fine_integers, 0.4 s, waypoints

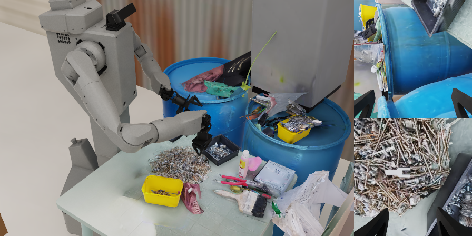R 551 -4 86, 0 1 -100, 25 97 1, 56. L 444 252 163, 93 0 -37, -37 1 -93, 89. Camera 949 -1442 1317, -29 77 -56, 94 35 0
55142,-399,8587,3984,31142,93,5598,44412,25209,16269,-14790,14874,-10013,8880

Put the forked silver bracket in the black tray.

53547,-2642,6559,3985,31151,87,5704,44412,25209,16269,-14790,14874,-10013,8880
